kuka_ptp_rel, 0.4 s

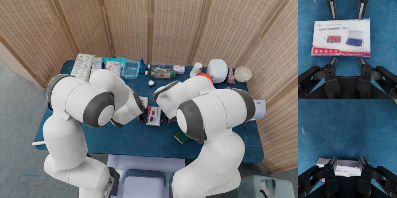R joints 14 13 6 -151 68 160 2, 387 -96 36, 2 37 -93, -100 3 -1, 49. L joints -13 17 -16 -146 -62 164 78, 387 24 30, -1 -36 -93, -100 2 1, 47. Camera -94 -31 1104, 49 3 -87, 7 -100 1

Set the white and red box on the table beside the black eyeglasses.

R: PTP_REL {A1 0.13, A2 0.86, A3 0.35, A4 0.43, A5 1.15, A6 0.48, A7 -0.91}
R: GRIP(48.8)
L: PTP_REL {A1 0.47, A2 0.71, A3 -0.50, A4 0.09, A5 -1.52, A6 0.65, A7 1.57}
L: GRIP(47.0)
